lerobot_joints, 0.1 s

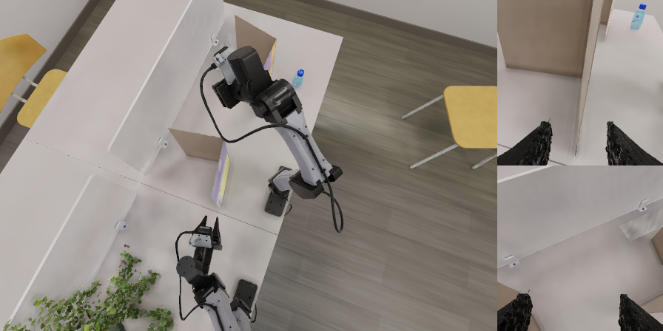R joints -30 74 111 -75 -1 -2, 264 -373 416, 69 -36 -63, -47 -88 0, 59. L joints -29 68 15 33 47 10, 195 -22 141, 20 -95 -23, -97 -22 9, 39. Camera 47 9 1059, 10 -27 -96, -94 -35 0
{"right_j1.pos": -29.7, "right_j2.pos": 74.4, "right_j3.pos": 110.7, "right_j4.pos": -75.2, "right_j5.pos": -1.3, "right_j6.pos": -1.6, "right_grip.pos": 62, "left_j1.pos": -28.5, "left_j2.pos": 68.3, "left_j3.pos": 15.0, "left_j4.pos": 33.1, "left_j5.pos": 47.4, "left_j6.pos": 10.0, "left_grip.pos": 41}

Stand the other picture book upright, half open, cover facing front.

{"right_j1.pos": -29.7, "right_j2.pos": 74.4, "right_j3.pos": 110.7, "right_j4.pos": -75.2, "right_j5.pos": -1.3, "right_j6.pos": -1.6, "right_grip.pos": 61, "left_j1.pos": -22.5, "left_j2.pos": 52.4, "left_j3.pos": 22.7, "left_j4.pos": 14.8, "left_j5.pos": 56.5, "left_j6.pos": 11.9, "left_grip.pos": 42}
